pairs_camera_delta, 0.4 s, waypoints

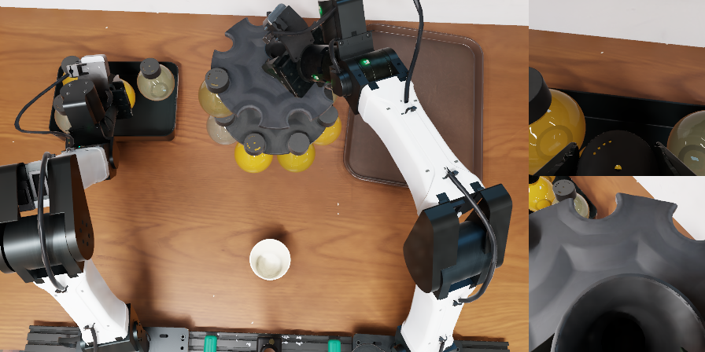R 20 -204 785, -61 -24 75, 60 -76 24, 39. L -324 -195 913, -13 -71 69, 99 -12 7, 42. Camera 905, 2 -33 -94

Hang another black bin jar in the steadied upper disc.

R: rotation rx=+0.0 ry=-0.1 rz=+0.0 grip=-6 | L: position x=+0 y=-14 z=-42 rotation rx=+0.0 ry=+1.1 rz=+3.0 grip=-5
